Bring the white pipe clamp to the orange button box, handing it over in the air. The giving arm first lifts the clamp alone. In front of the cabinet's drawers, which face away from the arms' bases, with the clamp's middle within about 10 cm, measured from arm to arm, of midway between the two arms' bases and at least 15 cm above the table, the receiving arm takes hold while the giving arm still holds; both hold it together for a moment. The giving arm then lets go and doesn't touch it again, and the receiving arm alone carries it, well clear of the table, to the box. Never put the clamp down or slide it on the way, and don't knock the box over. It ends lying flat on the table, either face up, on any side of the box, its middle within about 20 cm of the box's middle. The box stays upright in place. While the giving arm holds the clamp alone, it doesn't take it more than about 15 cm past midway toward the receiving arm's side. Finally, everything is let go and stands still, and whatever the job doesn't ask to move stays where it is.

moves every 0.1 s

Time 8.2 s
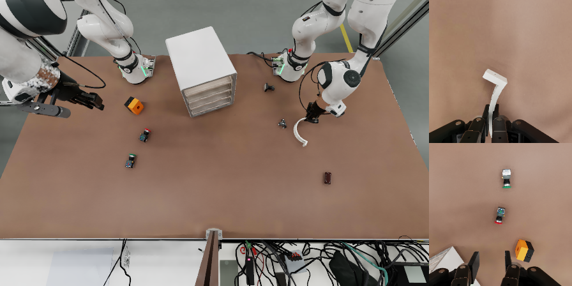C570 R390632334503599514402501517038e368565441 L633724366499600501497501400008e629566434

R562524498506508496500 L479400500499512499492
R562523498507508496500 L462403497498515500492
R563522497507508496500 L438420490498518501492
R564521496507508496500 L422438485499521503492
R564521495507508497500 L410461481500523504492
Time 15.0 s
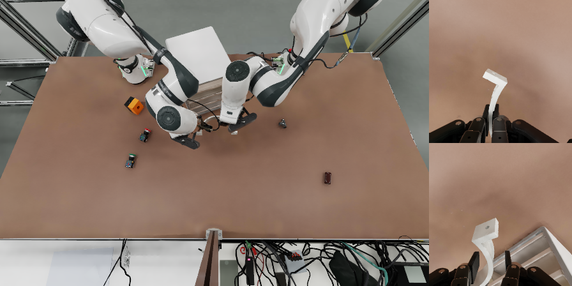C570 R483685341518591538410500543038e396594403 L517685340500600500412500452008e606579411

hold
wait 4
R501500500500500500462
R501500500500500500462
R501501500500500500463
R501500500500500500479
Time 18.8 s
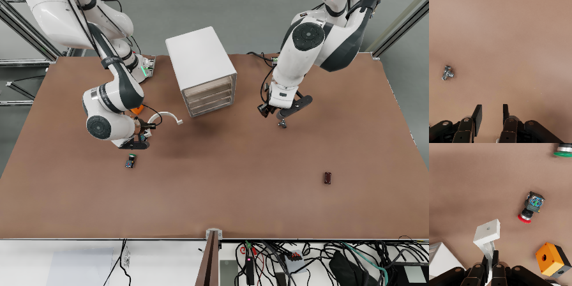C570 R412690345499589545400499499008e375576415 L556658340503600500412503452032e616565440

R440499587498473498492 L492497502500501503500
R455502598497473498492 L492497501500501503500
R467521597496475498492 L493497501500501503500
R472538591496477499492 L495497501
R478557571496480499492 L497498501
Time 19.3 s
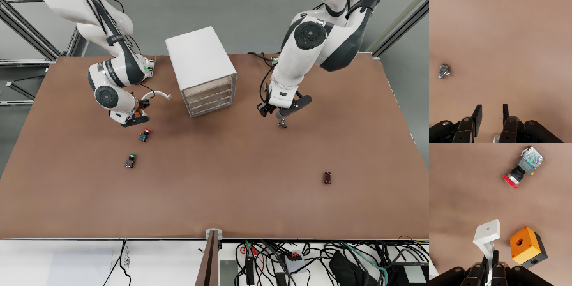C570 R399694372488589543404500472008e372567435 L555658340500600500412500453032e616565440

R482569552497484499492
R486570532498489498492
R490568519499493498492
R494561509500496498492
R497556504500498498492
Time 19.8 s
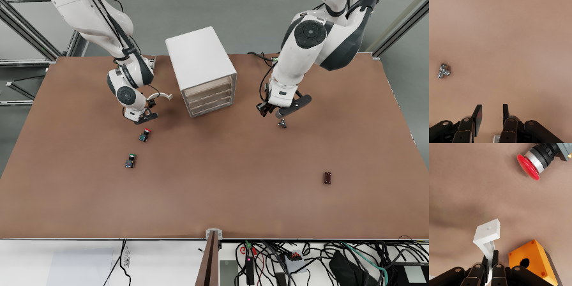C570 R396719385482590539409499459008e374568431 L554657340500600500412500453032e616565441

R497546502
R496539502
R495527500
R496518499
R496510498
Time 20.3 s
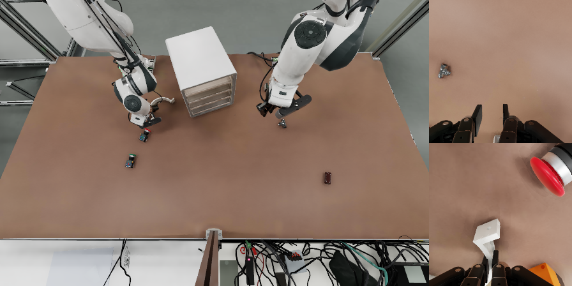C570 R396731386483590540409500459008e375573420 L554658340500600500412500453032e616565441

R496505498
R496503499
R496503499
R496502500
R497502502
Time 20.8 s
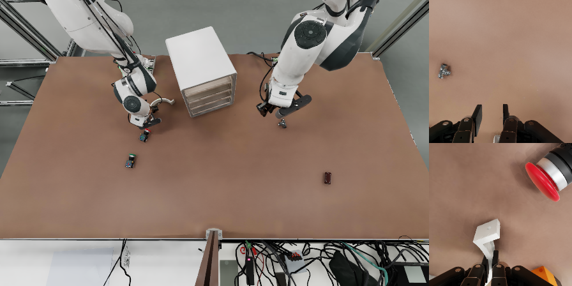C570 R395732385483591539409500459008e375574420 L554658340500600500412500453032e616565441

R498502503
R499502503
R499501503
R499501503
R499501503500499500530
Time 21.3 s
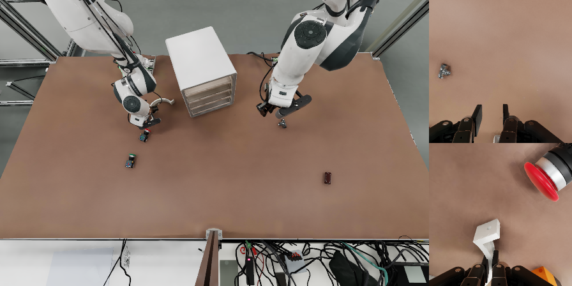C570 R395732385483591539409500459008e375574420 L554658340500600500412500453032e616565441

R499500503500499500530
R499495503500499500530
R499489503500500500518
R500472501500500500506
R500456501
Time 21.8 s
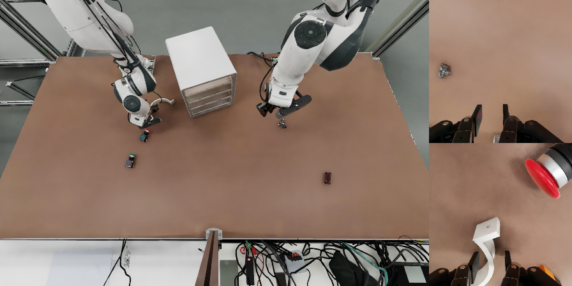C570 R395731385482590539409500459038e375573422 L554658340500600500412500453032e616565441

R500433501
R502417501
R506421503
R508433505500500496500
R509457507501500496500
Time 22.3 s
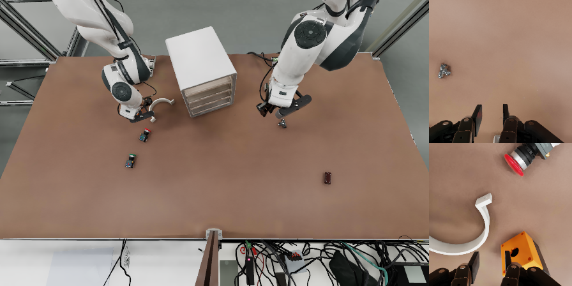C570 R393709383479591537409496459038e372566438 L554658340500600500412500453032e616565441

R509476509502500496500
R509489510503500496500
R509493510503500496500
R509493510503500496500
R510493509503500496500
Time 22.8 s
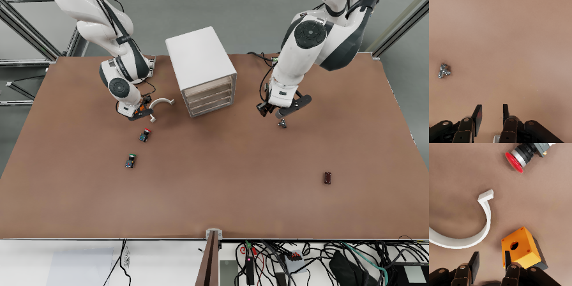C570 R393706384480591537409497459038e372565441 L554658340500600500412500453032e616565441

R508493507502500496500
R504493503
R501494501
R499496500
R498498500
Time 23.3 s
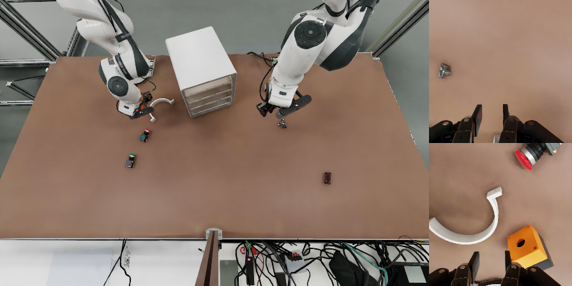C570 R395704385483591539409500459038e372565443 L554658340500600500412500453032e616565441

R498500500
R498502500
R499502500
hold
hold
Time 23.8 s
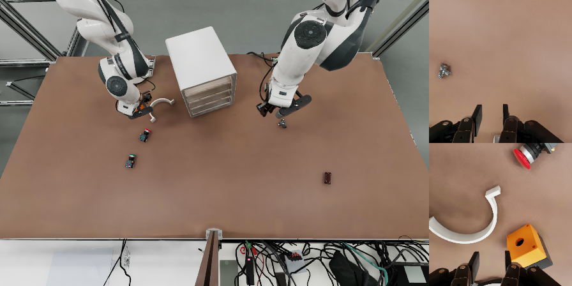C570 R395704386483591539409500459038e372565443 L554658340500600500412500453032e616565441

hold
hold
hold
hold
hold
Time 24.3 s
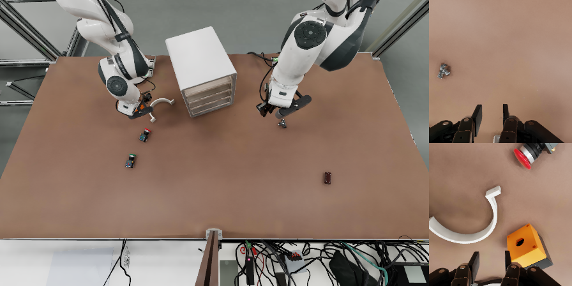C570 R395704386483591539409500459038e372565444 L554658340500600500412500453032e616565441

hold
hold
hold
hold
hold
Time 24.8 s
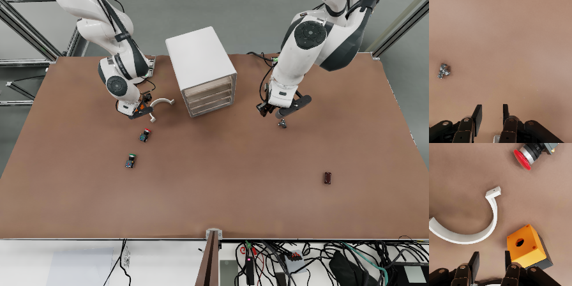C570 R395704386483591538409500459038e372565444 L554658340500600500412500453032e616565441

done
